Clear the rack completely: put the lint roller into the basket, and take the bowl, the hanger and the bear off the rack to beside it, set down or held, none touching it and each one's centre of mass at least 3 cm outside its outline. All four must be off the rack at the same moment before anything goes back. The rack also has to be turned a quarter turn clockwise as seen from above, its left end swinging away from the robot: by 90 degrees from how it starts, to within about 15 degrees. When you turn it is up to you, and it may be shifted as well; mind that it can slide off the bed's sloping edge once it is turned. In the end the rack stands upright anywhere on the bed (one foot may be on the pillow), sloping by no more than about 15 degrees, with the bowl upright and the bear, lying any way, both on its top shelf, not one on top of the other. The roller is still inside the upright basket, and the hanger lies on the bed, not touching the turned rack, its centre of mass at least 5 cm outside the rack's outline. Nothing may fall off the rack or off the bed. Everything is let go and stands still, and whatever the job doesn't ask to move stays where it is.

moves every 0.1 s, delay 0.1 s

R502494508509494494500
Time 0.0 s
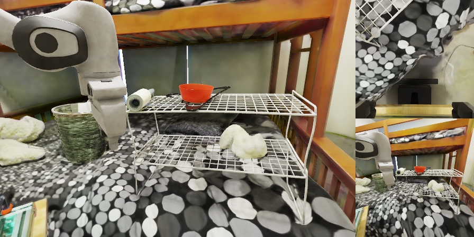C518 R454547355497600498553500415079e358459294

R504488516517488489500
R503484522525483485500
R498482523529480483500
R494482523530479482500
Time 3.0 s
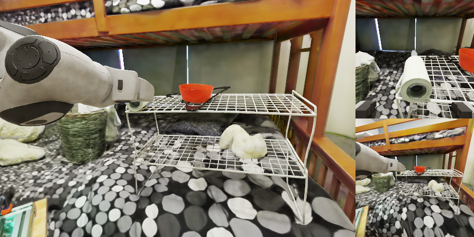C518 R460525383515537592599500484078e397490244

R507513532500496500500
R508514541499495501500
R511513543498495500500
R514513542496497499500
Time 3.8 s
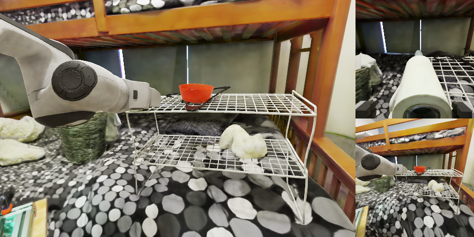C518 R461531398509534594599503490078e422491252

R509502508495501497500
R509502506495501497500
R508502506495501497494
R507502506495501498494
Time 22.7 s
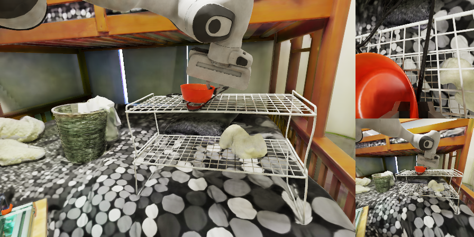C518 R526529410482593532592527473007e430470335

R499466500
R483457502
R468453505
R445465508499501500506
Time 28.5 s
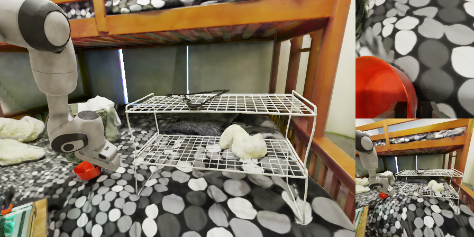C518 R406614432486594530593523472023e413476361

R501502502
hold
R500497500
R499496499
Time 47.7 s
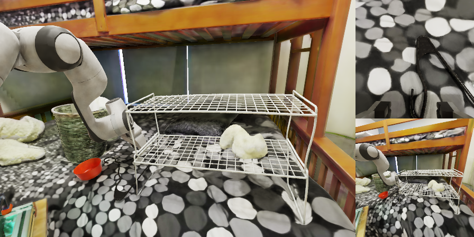C518 R440607473522594526571502430048e410488374

R482415445494491504506
R482417444494490504500
R481419444494490504500
R481421446494490504500
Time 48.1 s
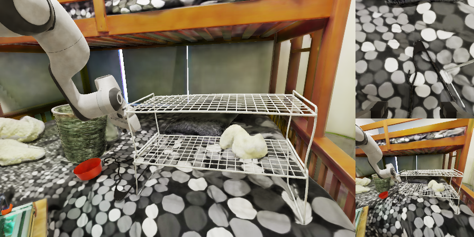C518 R435581461519595523576501435053e406469356

R481421447495490504500
R481421449495490503500
R485422447496489503500
R488423445497489503500
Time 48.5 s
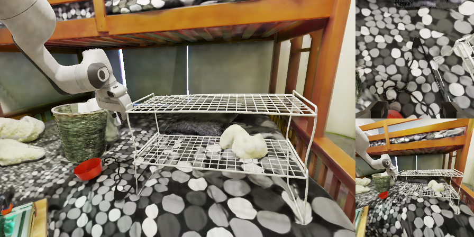C518 R430557447515597520581500442053e395457335

R497427440498489503500
R505432436499488502500
R518443432501488502500
R528452429503488501500
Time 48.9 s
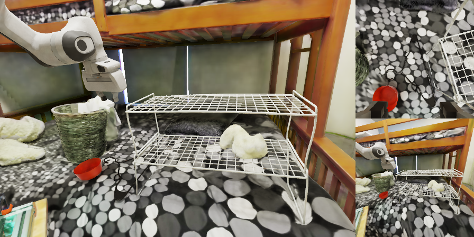C518 R430534431512598518587498450053e381453315

R539467429505488501500
R545479430507488501500
R551492433508489501500
R554500436508489500500
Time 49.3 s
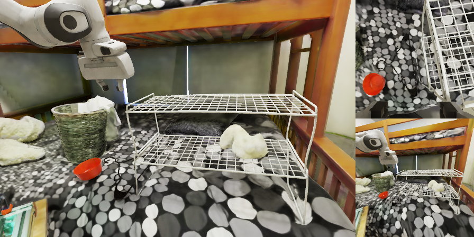C518 R444523409512597522591498458053e373454299

R558505441509490500500
R560508445511490499500
R564511450513491498500
R567513454514492497500
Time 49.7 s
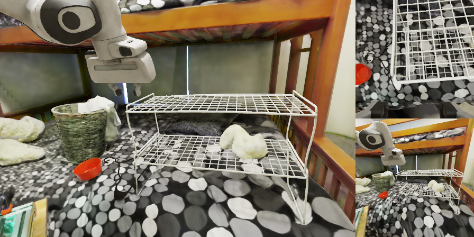C518 R462525388511595530594500466053e372456292

R570516459516493496500
R574519464516494495500
R580525471517495494500
R584530478517496494500
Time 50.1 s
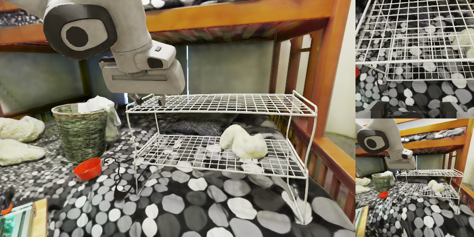C518 R484530370512587548596502472053e379456289

R590534485517497493500
R595535489517498493500
R597535492516499492500
R577524498509499492500
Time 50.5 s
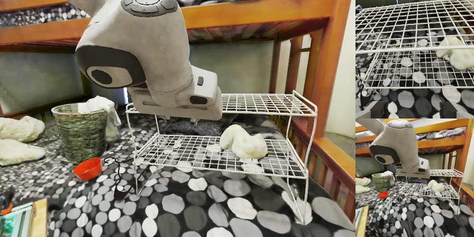C518 R502539363513574566596506474053e393455295

R579524499508499490500
R583525503511499490500
R592533502515499489500
R599541512516500488500
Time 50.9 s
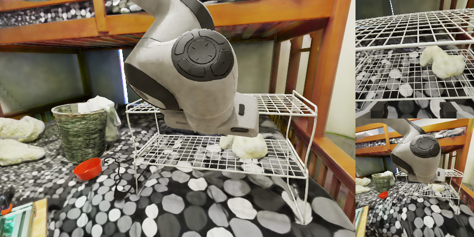C518 R520545361518560578596506473053e408457317

R600547526517501489500
R591547550518501489500
R583541566520502490500
R559527554514500491500
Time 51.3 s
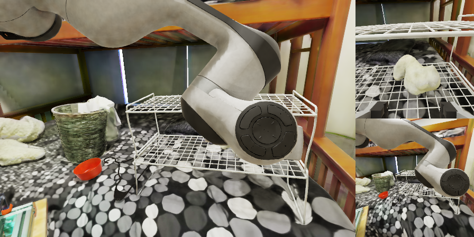C518 R544555366526542587595504470053e429471339

R539515535508499493500
R524504515504499494500
R517496504504500494500
R513495500505501495500
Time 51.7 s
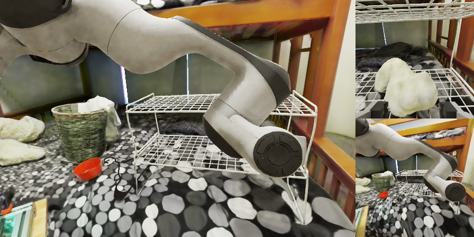C518 R553561377526536590596503471053e438481345

R511498501505501496500
R509501502503500496500
R506504503501499497500
R504505503
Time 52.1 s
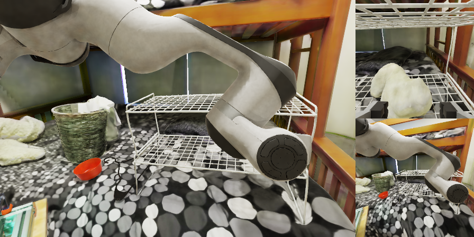C518 R556559377528531591595502470053e439482344

R503505503
R502504502
hold
hold
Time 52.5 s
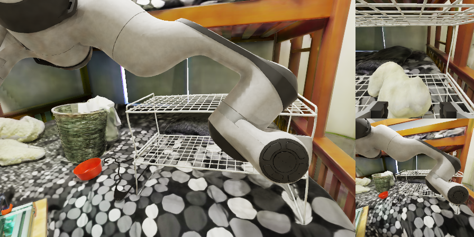C518 R557560378528531591596500470053e440483344

R499498499
R499498499
R499498499
R499498499
R499498499
R498498499
R498498499
R498498499
R502497510500501500492
R506496521500500500492
R509495531500501500484
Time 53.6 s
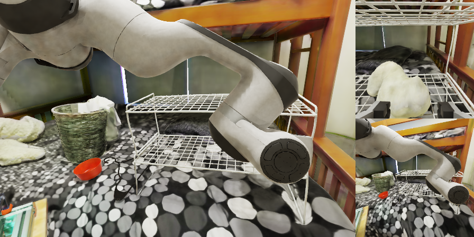C518 R557560378528531591596500471044e440483345

R512497538500501501484
R514501540499502502492
R516506539498502502488
R516510536497502502484
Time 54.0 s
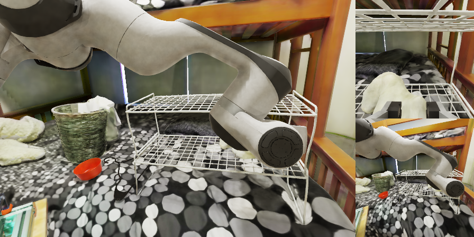C518 R559557387527529592596499472022e440484346

R516513533497502502488
R514517527498502502500
R513519523498502502496
R510521515498502502500
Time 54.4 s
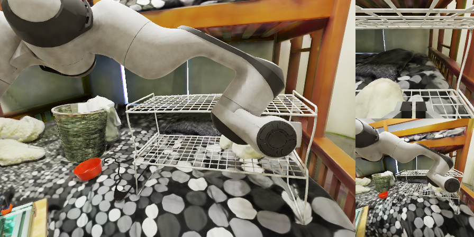C518 R562558396527529592596499472003e441488349

R509522509498503502500
R508517505498503501497
R507512504499503501497
R507507504
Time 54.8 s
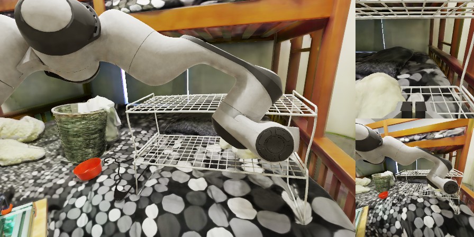C518 R562563398527530591596500472003e443491351

R506505503
R505504500
R504505496
R502505493
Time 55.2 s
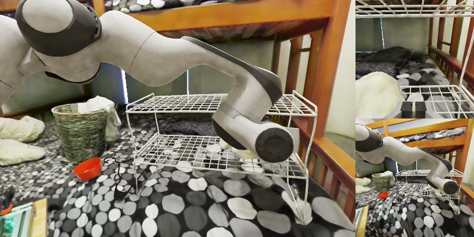C518 R563563398527530591596500471003e443492351

R501504490
R498504485
R494505480
R491504477
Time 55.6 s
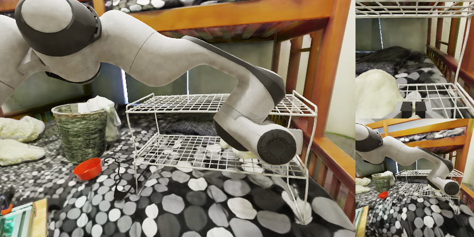C518 R564563395529531591595500469003e444491350

R487503474
R485500473
R483499472
R482499472
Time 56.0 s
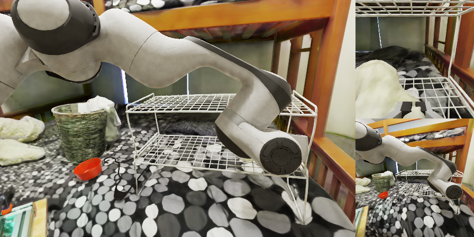C518 R564565389530530590595500468003e444491348

R480499473
R480499473498497501497
R479499473498497501497
R479499473498497501497
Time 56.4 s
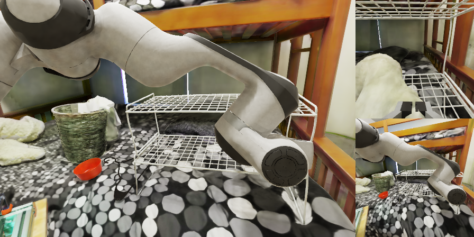C518 R562565382531530590595500468003e444489346

R479499473499497501497
R479499474499497501497
R479499474499497501497
R479499474498497501497
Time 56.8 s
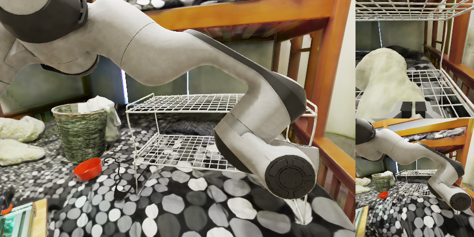C518 R560565374531530590595500468003e444487343

R479498474
R481498481
R483497489
R484491495
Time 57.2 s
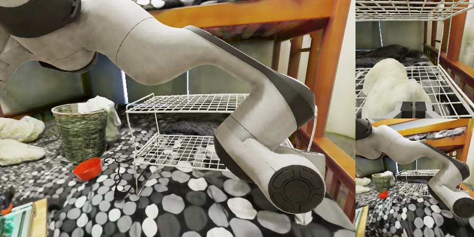C518 R558565368531531590595500468003e443485341

R485485499
R484481493499497501540
R482480486499498501540
R478486473499498501540
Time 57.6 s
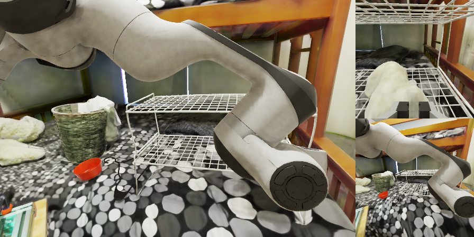C518 R558562367530530590595499468021e443483340

R474493463499498502540
R471498456500498502531
R471501453500498502518
R475500467
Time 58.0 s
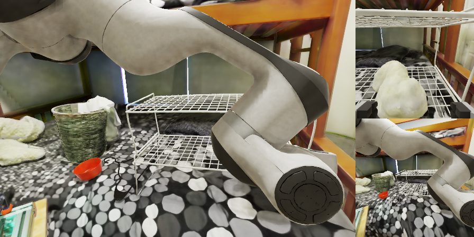C518 R555560357531531590595499468076e441480337

R479499483500497501500
R482497496500497501500
R484498503499496501500
R485498504499496501500
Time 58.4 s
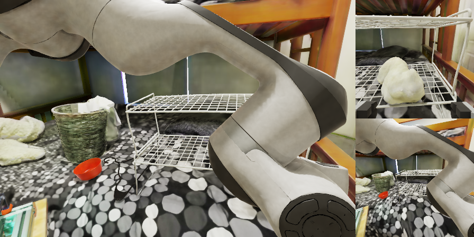C518 R553561350531530590594500467077e441479333

R485498504499497501500
R488498503
R491498502
R495499500
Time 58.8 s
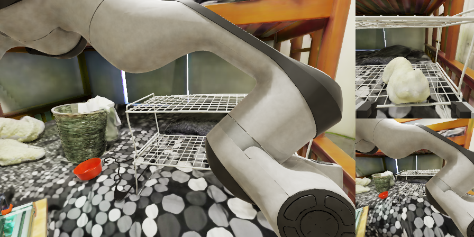C518 R550560351529531591595501470077e440478333

hold
hold
R502502499
R503502500
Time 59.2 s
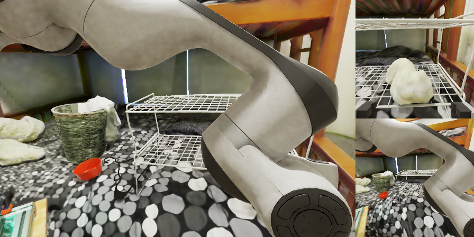C518 R549560351528530591595501470077e439476333

R503502500
R503502500
R503502500
R502501500
R502501500
R502500500
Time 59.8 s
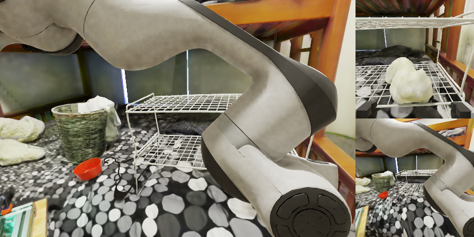C518 R549560351529531591595501470077e439476333

R506500510500500500492
R510499520500499500492
R514498528500500500484
R517498533500500500484
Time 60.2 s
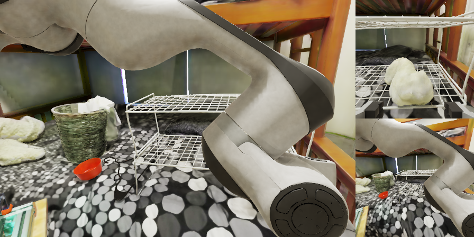C518 R549560353528531591596500470063e439476333

R519499534500501501484
R521500534501502501484
R522502534502502502484
R523503533502502502484
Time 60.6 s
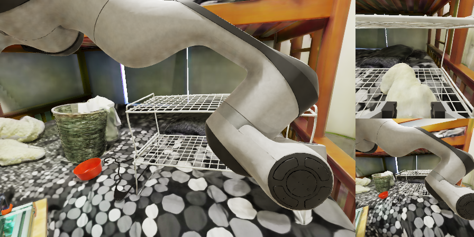C518 R552558363527532591596498472026e439477335

R523506531502502502489
R522507530502502502486
R520508529502502502494
R519509528502503502500
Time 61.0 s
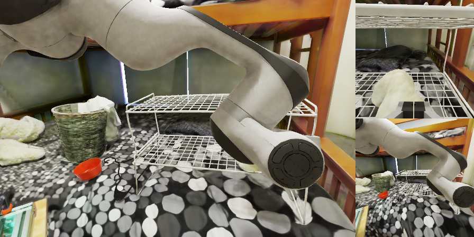C518 R556558372527532591596498472002e440480338

R516512523502503502500
R514515518502503502500
R512517511502502502500
R511519505502502502497
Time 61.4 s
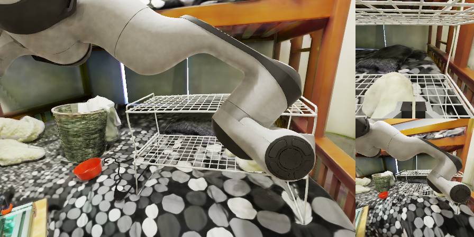C518 R558561378527532591596498472003e442483341

R511514503502502501497
R510509502502502501497
R510505502503502501497
R509503501503502501497
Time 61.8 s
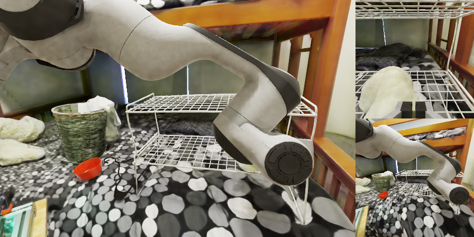C518 R559564379527533590596499472003e443485342

R508503498503502501497
R507503495503502501497
R505504492502502501497
R504503490
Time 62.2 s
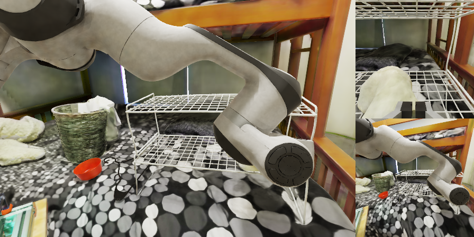C518 R559564379527533590596499471003e443485342

R501502485
R499502482
R496502478
R493502475
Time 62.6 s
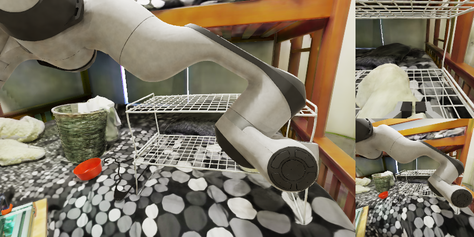C518 R560564375529533590595500470003e444485341

R490501474
R488500473
R488499480
R488498487
